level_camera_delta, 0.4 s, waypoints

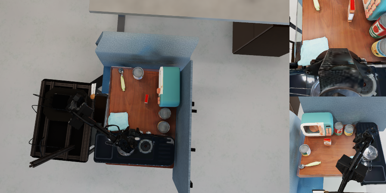R -62 1028 -82, 4 89 46, 99 3 -14, 38. Camera 1152, 0 100 10, 100 0 0

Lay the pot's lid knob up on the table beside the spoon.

R462493407448500504501
